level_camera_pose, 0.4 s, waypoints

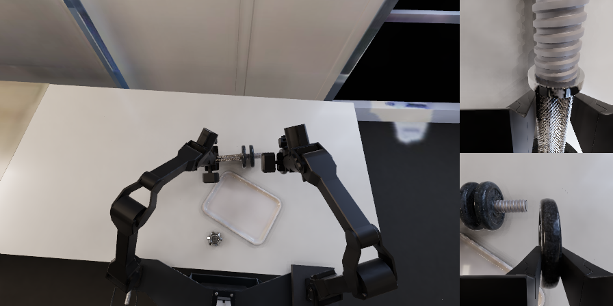R 200 735 316, -3 91 42, 100 1 5, 11. L -40 892 390, 34 88 34, -6 -34 94, 20. Camera 914, 1 90 43, 100 -1 0
R550684329497591542600501505011 L490723347534588534494466594020

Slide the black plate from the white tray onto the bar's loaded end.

R548702345513593534599485502000 L490723347534588534494466594000
